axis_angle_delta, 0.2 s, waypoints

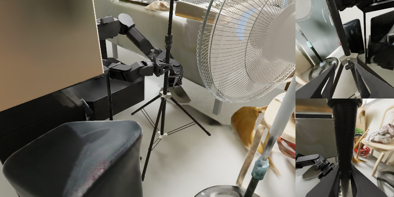R 679 -4 -132, 35 93 -8, 94 -35 -2, 20. L 648 45 -300, 46 -89 -2, -86 -44 -26, 48. Camera 1402 -814 394, -61 55 -56, 67 74 0

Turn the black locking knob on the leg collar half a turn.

right position: 0.2 1.4 0.2; rotation: 0.00 -0.03 -1.00 2.0; gripper: 0.0
left position: -2.0 2.2 -1.1; rotation: -0.46 0.88 0.12 24.0; gripper: 5.0
